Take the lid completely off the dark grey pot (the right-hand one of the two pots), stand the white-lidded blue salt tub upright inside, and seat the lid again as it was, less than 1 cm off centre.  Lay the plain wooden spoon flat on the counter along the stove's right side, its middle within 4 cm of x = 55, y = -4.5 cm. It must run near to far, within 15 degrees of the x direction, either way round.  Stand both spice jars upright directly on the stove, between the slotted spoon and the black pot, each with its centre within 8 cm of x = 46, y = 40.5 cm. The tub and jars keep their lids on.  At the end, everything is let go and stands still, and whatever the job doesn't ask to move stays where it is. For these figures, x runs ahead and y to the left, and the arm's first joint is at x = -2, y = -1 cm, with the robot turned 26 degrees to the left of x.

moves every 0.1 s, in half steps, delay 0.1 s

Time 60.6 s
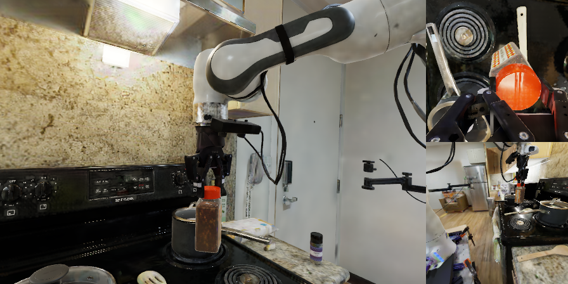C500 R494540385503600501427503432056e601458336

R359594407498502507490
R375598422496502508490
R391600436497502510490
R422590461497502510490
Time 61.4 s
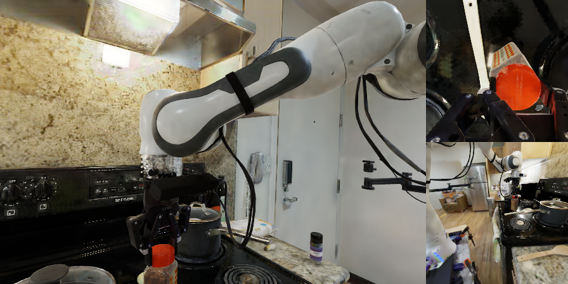C500 R472569368504600501427504432056e581469336

R478500493497502510490
R480500492496502508490
R480500492496502508490
R480500492496502508490
R480500492496502508490
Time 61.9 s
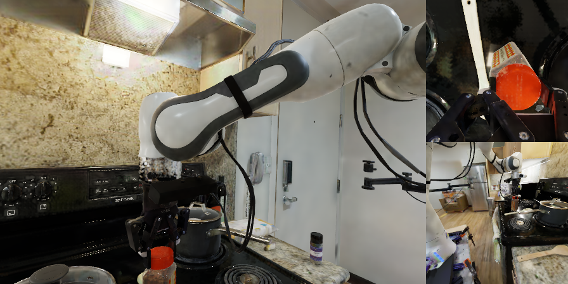C500 R471570368504600501427504432056e580470336

R483500494496502508490
R488500496498500505490
R495500498
hold
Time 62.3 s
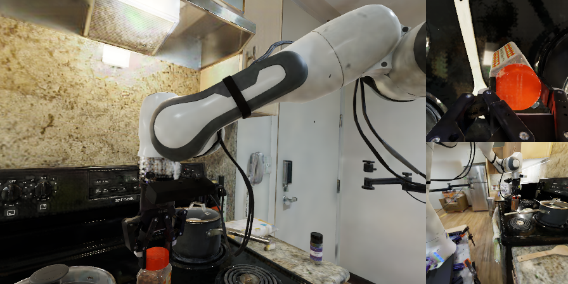C500 R469570367501600500426500432056e580470336

hold
hold
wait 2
R502498499500500500519
R502498499500500500519
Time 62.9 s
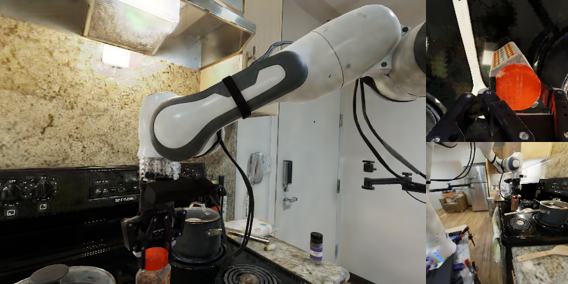C500 R469570367500600500426500432056e580470336

R502480499500500500519
R503464501500500500512
R511436507
R523416511
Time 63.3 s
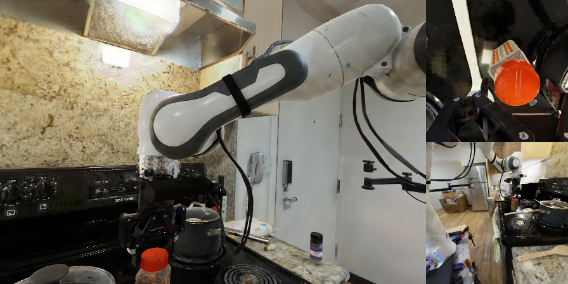C500 R468568367499600500426499432075e581469336

R557412528
R585418545499502496500
R624440571498504494500
R658462589498506494500
